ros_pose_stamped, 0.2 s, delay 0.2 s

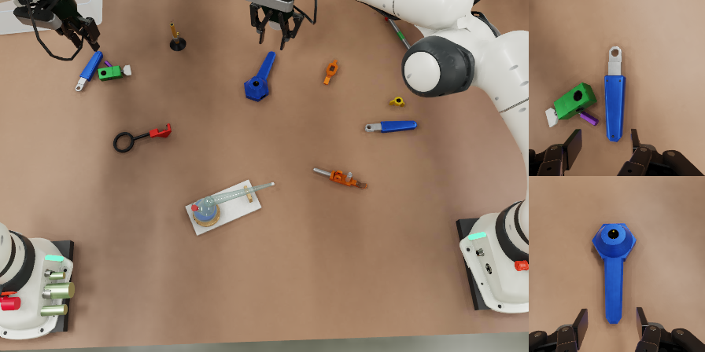R 559 -49 62, -40 17 -90, 41 91 -1, 56. L 580 443 67, -17 -15 -97, 39 90 -20, 56. Camera -185 -6 1067, 34 0 -94, -5 -100 -2
right_pose: {position: {x: 0.5595, y: -0.0490, z: 0.0615}, orientation: {x: -0.204, y: -0.953, z: -0.044, w: 0.221}}
right_gripper: {position: 0.0559}
left_pose: {position: {x: 0.5800, y: 0.4427, z: 0.0667}, orientation: {x: -0.205, y: -0.972, z: 0.090, w: 0.069}}
left_gripper: {position: 0.0560}

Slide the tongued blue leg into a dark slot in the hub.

right_pose: {position: {x: 0.5539, y: -0.0469, z: 0.0450}, orientation: {x: -0.207, y: -0.952, z: -0.044, w: 0.221}}
right_gripper: {position: 0.0484}
left_pose: {position: {x: 0.5788, y: 0.4387, z: 0.0592}, orientation: {x: -0.210, y: -0.975, z: -0.009, w: 0.066}}
left_gripper: {position: 0.0556}
